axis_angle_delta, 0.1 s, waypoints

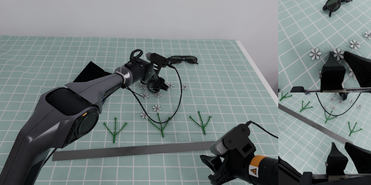R 179 -176 86, 51 34 -79, 56 -83 0, 35. L 501 -58 12, 47 -34 -81, -59 -80 0, 35. Camera 26 34 542, 63 -3 -78, -1 -100 4

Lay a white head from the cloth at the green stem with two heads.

right position: 0.0 0.0 0.0; rotation: 0.42 0.44 -0.79 0.4; gripper: 3.6
left position: 0.1 -0.1 -0.2; rotation: 0.30 -0.03 0.95 0.9; gripper: 3.6
